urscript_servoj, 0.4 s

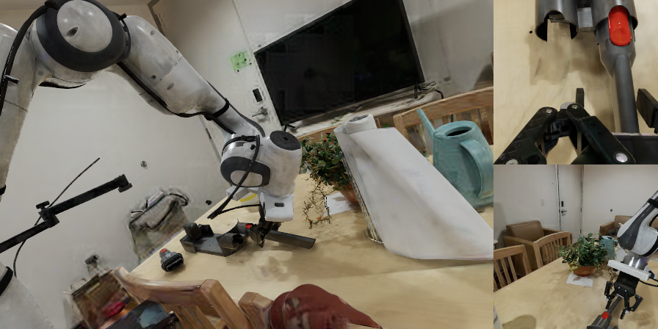R joints 1 42 7 -115 56 139 39, 535 188 32, -10 61 -78, 99 13 -2, 56. Camera 163 -553 433, 47 86 -22, 76 -52 -39
servoj([0.0251, 0.7274, 0.1220, -2.0031, 0.9772, 2.4305, 0.6857])
rq_move(91)

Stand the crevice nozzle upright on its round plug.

servoj([0.0172, 0.7337, 0.1301, -1.9978, 0.9883, 2.4399, 0.6711])
rq_move(92)
